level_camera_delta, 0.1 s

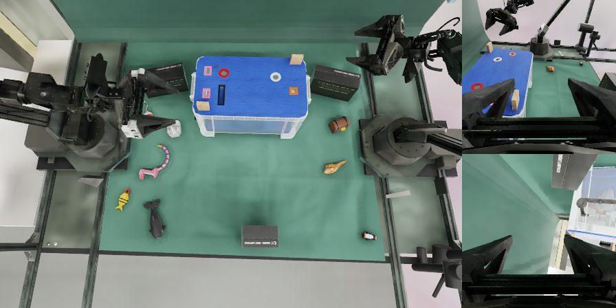R 335 676 524, -74 55 39, -36 18 -92, 74. L -147 584 302, 100 7 -1, 0 -8 -100, 74. Camera 873, -1 95 30, 100 1 0

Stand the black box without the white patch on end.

R535513497497505495501 L500500500500500500500
